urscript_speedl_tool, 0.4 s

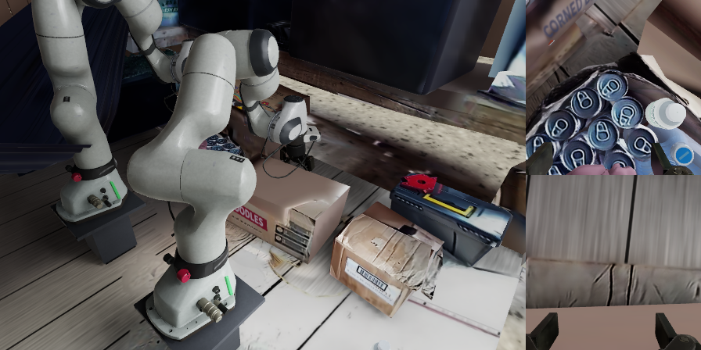R 145 751 1140, 12 98 16, 80 0 -60, 88. L -195 596 1289, 20 98 6, 4 6 -100, 88. Camera 921, 0 56 83, 100 0 0

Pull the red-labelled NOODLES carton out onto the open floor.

speedl(in_tool([-0.046, 0.000, -0.006, -0.01, -0.06, 0.01]), a=5) # right
rq_move(0) # right
speedl(in_tool([0.000, 0.000, 0.000, 0.00, 0.00, 0.00]), a=5) # left
rq_move(1) # left
